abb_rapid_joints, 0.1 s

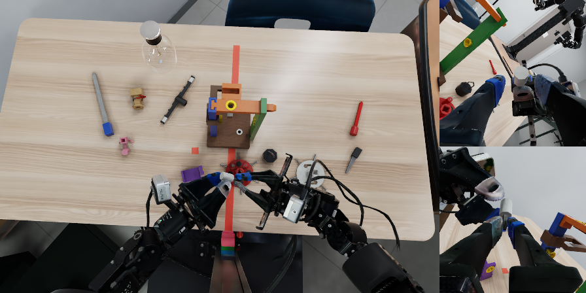R joints 3 33 -43 69 -12 18 71, 200 -15 200, 22 94 26, 90 -30 32, 5. L joints 29 -31 27 103 -55 -30 -14, 199 14 210, 71 -70 7, -48 -40 78, 34. Camera 143 19 762, 22 1 -98, 6 -100 0
T_ROB_R: MoveAbsJ [3.4,32.9,-43.3,69.1,-12.3,18.4,70.7], vmax, fine, tool0;
T_ROB_R: g_MoveTo 5.2;
T_ROB_L: MoveAbsJ [28.6,-31.0,27.5,102.7,-54.9,-30.4,-14.0], vmax, fine, tool0;
T_ROB_L: g_MoveTo 34.2;

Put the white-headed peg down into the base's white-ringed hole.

T_ROB_R: g_MoveTo 0.0;
T_ROB_L: MoveAbsJ [26.9,-30.8,28.9,102.6,-55.5,-29.0,-13.7], vmax, fine, tool0;
T_ROB_L: g_MoveTo 0.0;
